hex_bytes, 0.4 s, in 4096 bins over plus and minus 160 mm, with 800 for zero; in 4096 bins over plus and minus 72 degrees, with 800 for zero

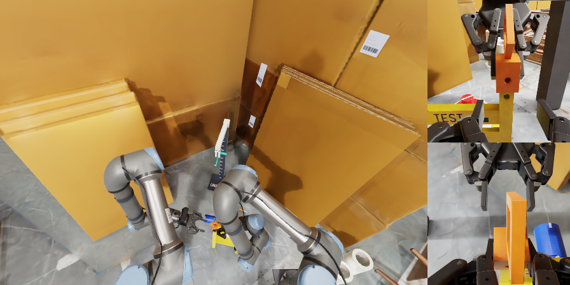R 31 1159 396, -69 71 14, 18 -1 98, 33. L -36 1170 410, 95 26 -20, -21 0 -98, 58. Camera 1576, 1 72 70, 100 -2 0

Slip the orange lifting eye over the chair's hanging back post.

79D801861800800800FFD800800800800800800552
